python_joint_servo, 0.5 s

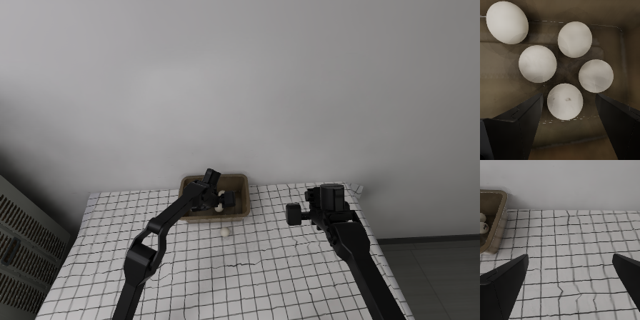R joints 1 70 62 -33 -1 0, 361 -295 238, 75 2 -66, 1 -100 -1, 84. L joints -27 142 123 -44 1 -27, 518 26 48, 38 -23 -90, -6 -97 22, 52. Camera -43 -55 882, 70 -2 -71, -5 -100 -2
right.servo_j([0.011, 1.221, 1.080, -0.581, -0.010, 0.003])
right.gripper.move(0.084)
left.servo_j([-0.477, 2.479, 2.140, -0.770, 0.022, -0.472])
left.gripper.move(0.052)

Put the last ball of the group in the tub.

right.gripper.move(0.086)
left.servo_j([-0.480, 2.444, 2.158, -0.822, 0.021, -0.475])
